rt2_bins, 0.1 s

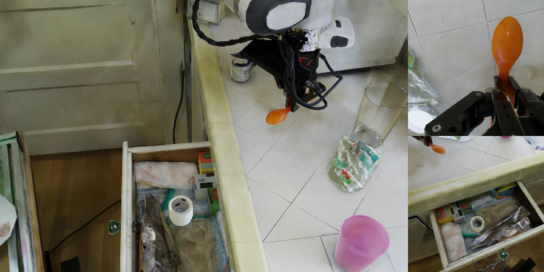R 670 -12 81, 7 2 -100, -27 96 0, 13. Camera 239 -527 641, 27 64 -72, 92 -39 0

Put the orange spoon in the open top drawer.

0 117 126 128 129 128 116 254
